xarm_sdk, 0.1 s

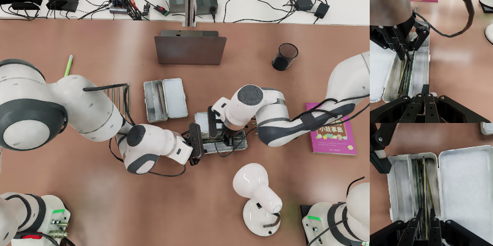R 323 -151 25, 0 7 -100, 100 7 1, 17. L 252 -65 39, 9 -66 -75, -99 -13 -1, 0. Camera -23 14 965, 39 0 -92, 3 -100 1
right.set_servo_cartesian([323.0, -150.7, 24.5, 179.7, -4.2, 94.2])
right.set_gripper_position(164)
left.set_servo_cartesian([252.2, -65.1, 39.5, -179.5, -41.8, -82.8])
left.set_gripper_position(0)

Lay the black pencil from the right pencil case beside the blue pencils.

right.set_servo_cartesian([321.6, -149.7, 21.6, 179.9, -4.4, 94.4])
right.set_gripper_position(161)
left.set_servo_cartesian([249.2, -61.4, 32.6, -180.4, -40.9, -82.4])
left.set_gripper_position(3)
